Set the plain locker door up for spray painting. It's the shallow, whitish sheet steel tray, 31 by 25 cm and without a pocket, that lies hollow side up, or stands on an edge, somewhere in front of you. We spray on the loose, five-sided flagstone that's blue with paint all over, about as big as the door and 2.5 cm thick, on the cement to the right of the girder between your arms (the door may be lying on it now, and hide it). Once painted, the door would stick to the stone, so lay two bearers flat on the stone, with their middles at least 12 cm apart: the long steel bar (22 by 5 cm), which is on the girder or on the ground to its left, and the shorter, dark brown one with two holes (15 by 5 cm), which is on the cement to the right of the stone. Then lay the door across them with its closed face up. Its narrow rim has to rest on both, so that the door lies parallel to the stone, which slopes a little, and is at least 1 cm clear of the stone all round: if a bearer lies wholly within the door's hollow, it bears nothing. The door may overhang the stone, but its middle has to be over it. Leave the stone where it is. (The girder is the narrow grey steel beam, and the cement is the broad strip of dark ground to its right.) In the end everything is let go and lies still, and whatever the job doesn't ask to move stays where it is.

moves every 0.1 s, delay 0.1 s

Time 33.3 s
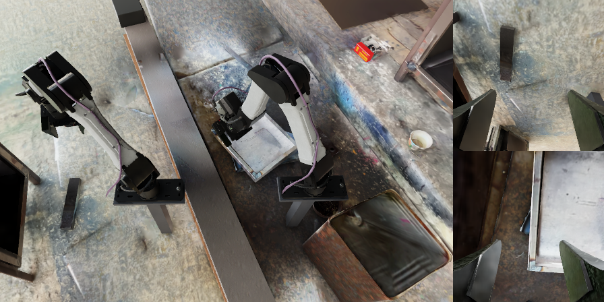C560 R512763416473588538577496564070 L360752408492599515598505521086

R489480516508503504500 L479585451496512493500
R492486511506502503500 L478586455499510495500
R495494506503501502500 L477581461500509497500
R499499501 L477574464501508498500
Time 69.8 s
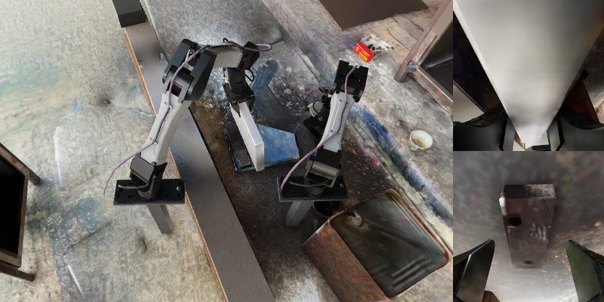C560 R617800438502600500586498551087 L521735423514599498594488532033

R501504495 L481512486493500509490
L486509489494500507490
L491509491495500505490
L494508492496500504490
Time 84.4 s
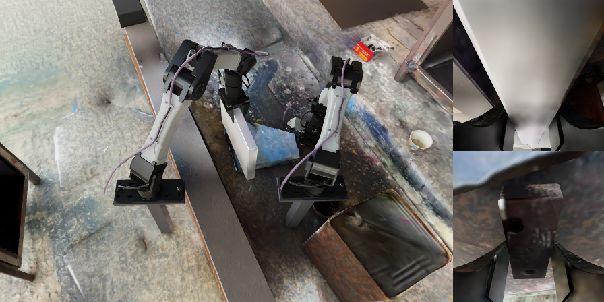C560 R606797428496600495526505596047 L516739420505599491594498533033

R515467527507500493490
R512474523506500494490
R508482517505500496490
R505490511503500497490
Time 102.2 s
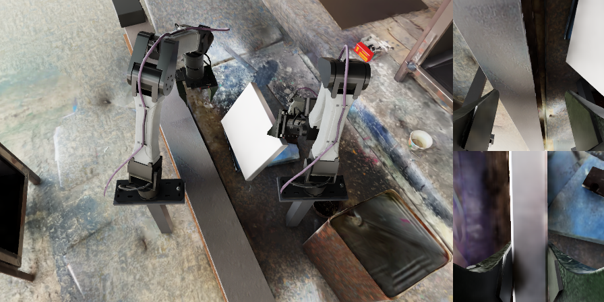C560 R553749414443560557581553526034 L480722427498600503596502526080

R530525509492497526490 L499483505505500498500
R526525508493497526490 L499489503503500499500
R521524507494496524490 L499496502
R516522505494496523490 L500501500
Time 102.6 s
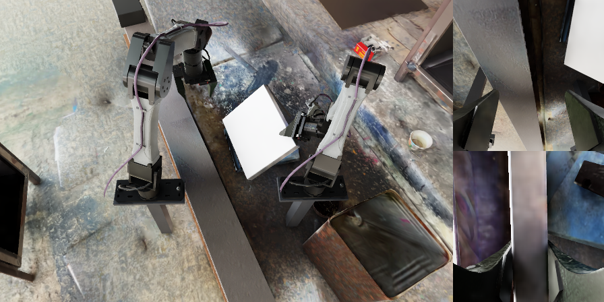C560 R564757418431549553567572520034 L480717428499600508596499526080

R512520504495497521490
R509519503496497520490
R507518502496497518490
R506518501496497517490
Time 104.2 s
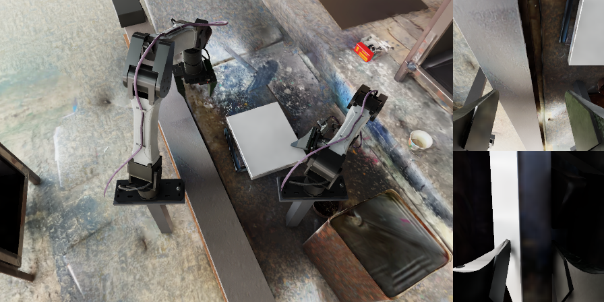C560 R580791424417531546541590512047 L480717429499600508596498526080

R488501496501501506500
R489501496501501506500
R489501496501501506500
R489502496501501506500
R490501496500501505500
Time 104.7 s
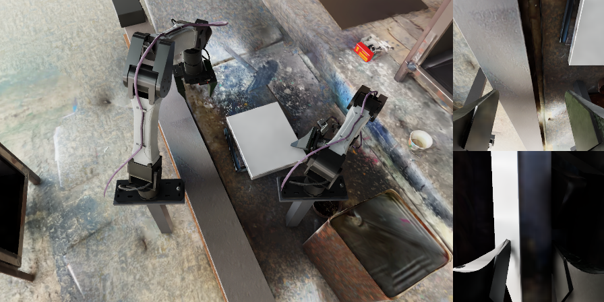C560 R580791424417530547540591513047 L480718429499600508596499526080

R490501496500500504500
R491502496499499503500
R491502496499499503500
R491501496498499502500
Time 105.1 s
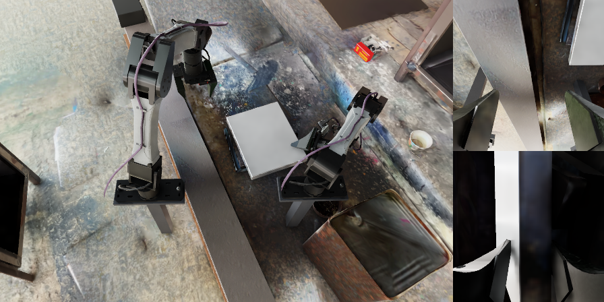C560 R580790424417527549538592513046 L480718428499600508596499526080

R491502496
R491502496
R490501495498499502500
R491501495498499502500
R491501495498499502500
R491501495498499502500
R491501495498499502500
R494500497498499502514
R497500498498499502514
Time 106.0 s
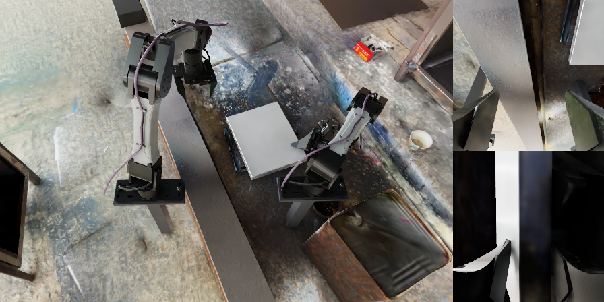C560 R580791424417527549538592514048 L480718428499600507596499526080

R497499498497499502510
R498501497497498501500
R505500500
R511499502
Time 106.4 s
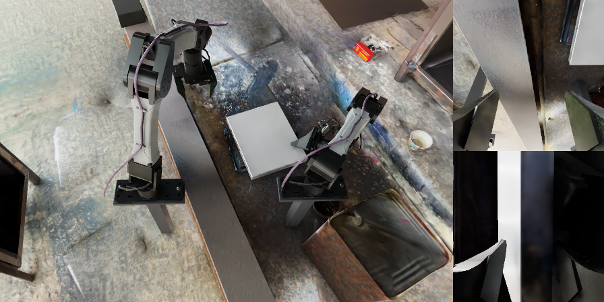C560 R580790424416525549536592513058 L480718428499600507596499526080

R518498504
R524496506
R530494508501500497500
R536493510502501496500
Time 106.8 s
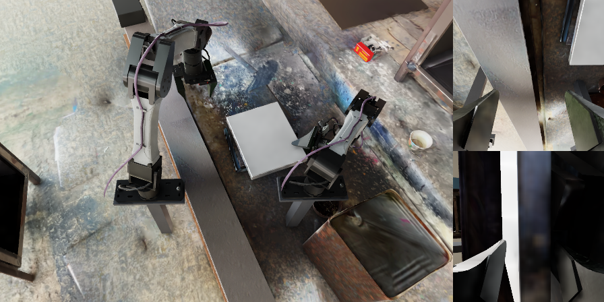C560 R581790425414524545532594511058 L480718428499600507596499526080

R538488510502502496500
R539484510503502496500
R535469508502502497500
R528454505
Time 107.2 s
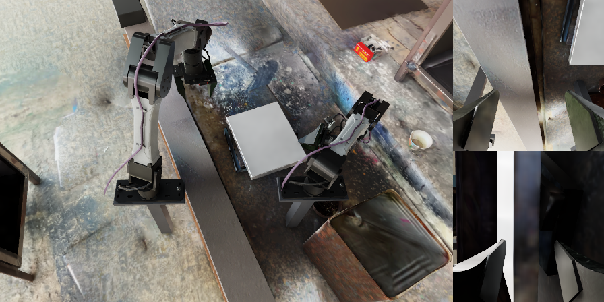C560 R590790429416527546538591517059 L480718428499600507596499526080

R515435498492502506500
R514419502491502507500
R517419506493503506500
R516427505493503507500
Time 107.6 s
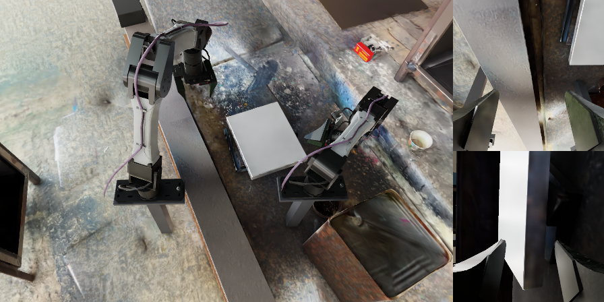C560 R595778430416529547542589521059 L480718428499600507596499526080

R509447500491503508500
R502461494489503510500
R500468493489503509500
R501469495490503509500
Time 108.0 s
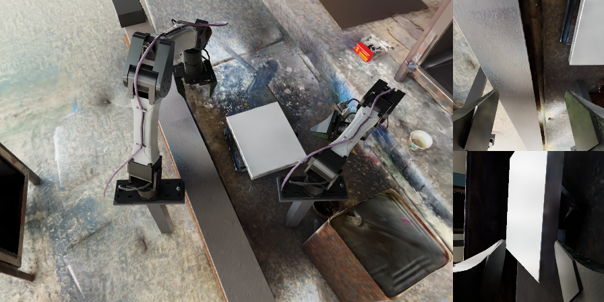C560 R597772432416529547542588521059 L480718428499600507596499526080

R501470496491504508500
R502469497491504508500
R503471498492504508500
R503476500493503507500
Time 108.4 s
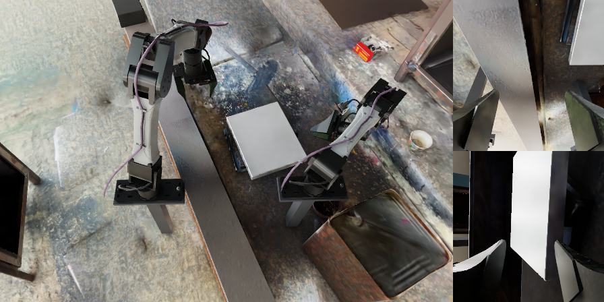C560 R597770430416528547541589519059 L480718428499600507596499526080

R500484499494502506500
R497490499495501505500
R498494500497501503500
R499497501
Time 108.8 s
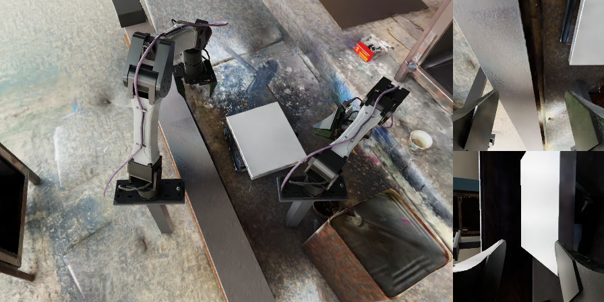C560 R598765430416527547537592513059 L480718428499600507596499526080

R500498502
R500499502
hold
hold
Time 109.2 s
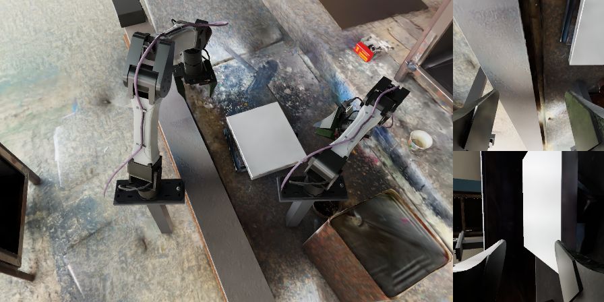C560 R598765430416527547536592512059 L480718428499600507596499526080

hold
hold
hold
hold
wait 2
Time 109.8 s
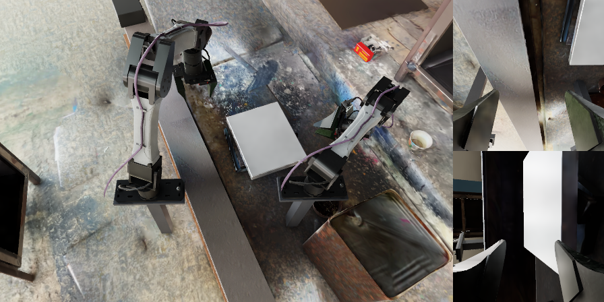C560 R598764430416527547536593512059 L480718428499600507596499526080

hold
hold
hold
hold
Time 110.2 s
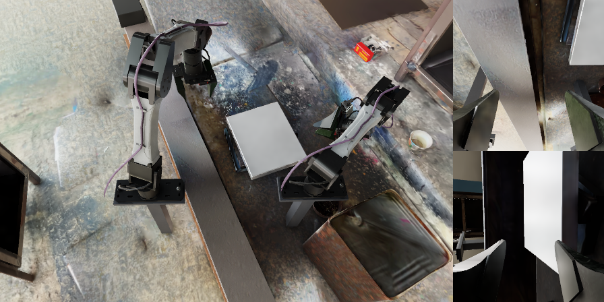C560 R598764430416527547536593512059 L480718428499600507596499526080

hold
hold
hold
hold
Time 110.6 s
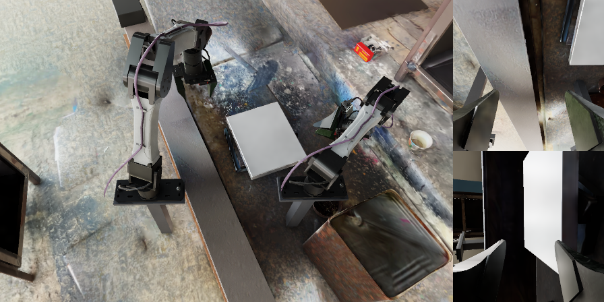C560 R598764430416527547536593512059 L480718428499600507596499526080

done
